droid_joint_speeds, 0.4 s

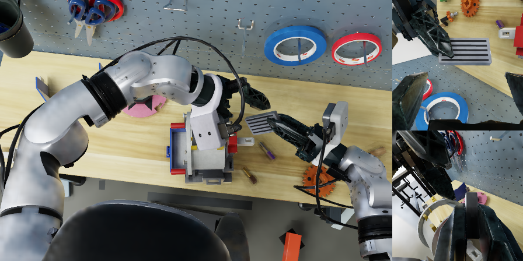R joints -20 -55 17 12 66 11 56, 285 -134 210, 44 89 -8, 77 -42 -48, 10. L joints -78 29 -63 30 19 -43 -41, 290 -81 227, 2 -73 -68, -7 68 -73, 79. Camera 105 -19 811, 23 3 -97, 14 -99 0

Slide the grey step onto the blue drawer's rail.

[0.00, 0.00, 0.00, 0.00, 0.00, 0.00, 0.00, 1.00, 0.01, -0.18, -0.04, 0.12, 0.13, 0.11, 0.08, 0.02]
